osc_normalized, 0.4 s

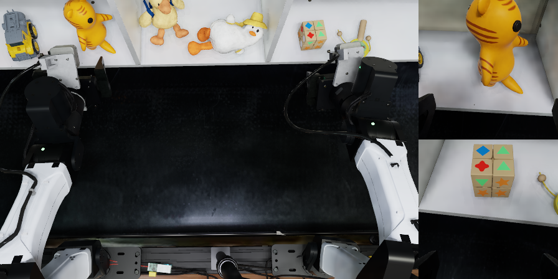R 392 -267 158, 75 8 -66, 11 -99 -1, 76. L 408 260 192, 93 2 -37, 3 -100 0, 91. Camera 62 1 899, 25 -1 -97, -1 -100 1

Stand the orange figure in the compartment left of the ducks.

[0.000, 0.000, 0.000, 0.000, 0.000, 0.000, -0.65, 0.008, -0.003, -0.001, 0.000, 0.000, 0.000, -1.00]
